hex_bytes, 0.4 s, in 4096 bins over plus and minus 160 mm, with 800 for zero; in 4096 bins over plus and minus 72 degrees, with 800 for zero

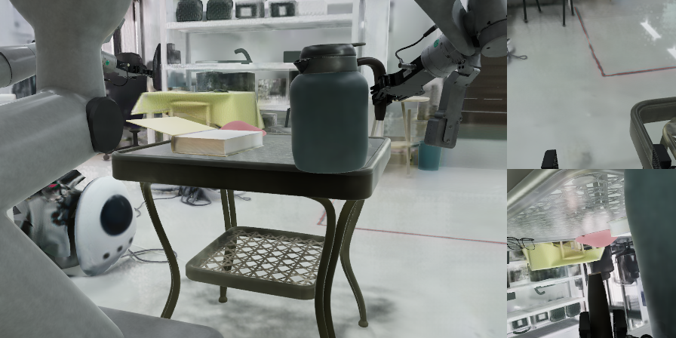R 240 21 847, -35 44 83, -94 -10 -34, 16. L -353 -35 1461, 47 23 85, 88 -3 -47, 70. Camera 500, 0 18 98, 100 0 0

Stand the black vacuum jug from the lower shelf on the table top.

5844E6BE18ED7E687CFFF800800800800800800000
